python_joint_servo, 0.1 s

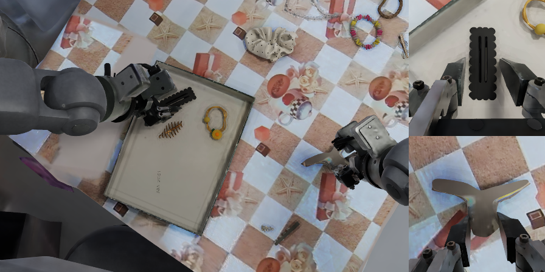R joints 43 32 -126 109 80 -24 2, 354 -280 38, 13 16 -98, 78 -63 0, 31. L joints -6 -44 85 -105 -76 20 -19, 407 68 23, 34 -40 -85, -76 -65 0, 39. Camera 145 -57 1107, 19 4 -98, 23 -97 0
right.servo_j([0.757, 0.558, -2.193, 1.894, 1.392, -0.416, 0.041])
right.gripper.move(0.031)
left.servo_j([-0.103, -0.772, 1.487, -1.835, -1.319, 0.348, -0.337])
left.gripper.move(0.039)

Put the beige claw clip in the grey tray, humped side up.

right.servo_j([0.776, 0.548, -2.198, 1.906, 1.391, -0.429, 0.036])
right.gripper.move(0.018)
left.servo_j([-0.112, -0.759, 1.485, -1.852, -1.322, 0.356, -0.338])
left.gripper.move(0.040)
